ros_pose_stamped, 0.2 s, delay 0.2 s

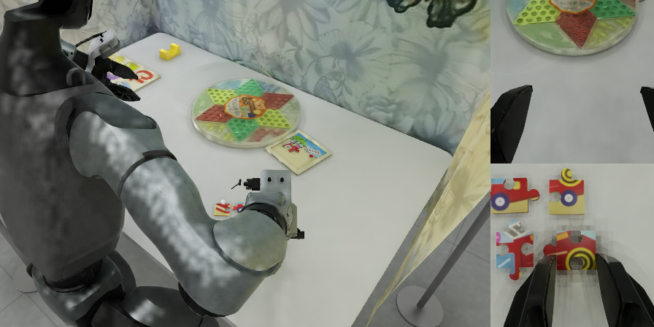R 191 -229 23, 45 32 -83, 57 -82 0, 28. L 234 187 127, 65 -48 -58, -59 -81 1, 81. Camera -156 -451 579, 55 46 -70, 64 -77 0
right_pose: {position: {x: 0.1906, y: -0.2295, z: 0.0227}, orientation: {x: -0.913, y: -0.289, z: -0.275, w: 0.085}}
right_gripper: {position: 0.0277}
left_pose: {position: {x: 0.2335, y: 0.1868, z: 0.1270}, orientation: {x: 0.847, y: -0.273, z: 0.432, w: 0.146}}
left_gripper: {position: 0.0813}

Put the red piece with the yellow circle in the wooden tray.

right_pose: {position: {x: 0.2472, y: -0.2075, z: 0.0343}, orientation: {x: -0.941, y: -0.173, z: -0.285, w: 0.053}}
right_gripper: {position: 0.0225}
left_pose: {position: {x: 0.2335, y: 0.1869, z: 0.1268}, orientation: {x: 0.847, y: -0.272, z: 0.432, w: 0.146}}
left_gripper: {position: 0.0817}
